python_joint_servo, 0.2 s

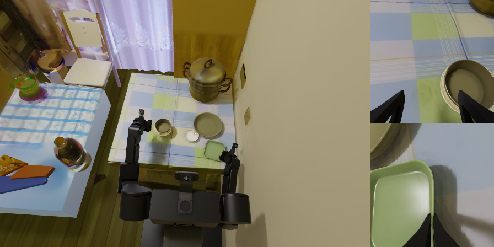R joints -3 5 -7 -104 -26 -12 66, 434 -244 26, 67 18 -72, -19 -90 -40, 2. L joints 27 -18 0 94 27 -5 -68, 561 274 171, 78 -18 -60, -17 -98 8, 59. Camera -175 12 1317, 54 1 -84, 6 -100 3
right.servo_j([-0.059, 0.089, -0.128, -1.809, -0.448, -0.213, 1.155])
right.gripper.move(0.002)
left.servo_j([0.473, -0.321, -0.002, 1.632, 0.474, -0.084, -1.187])
left.gripper.move(0.059)

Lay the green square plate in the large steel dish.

right.servo_j([-0.068, 0.066, -0.145, -1.839, -0.479, -0.201, 1.073])
right.gripper.move(0.000)
left.gripper.move(0.060)
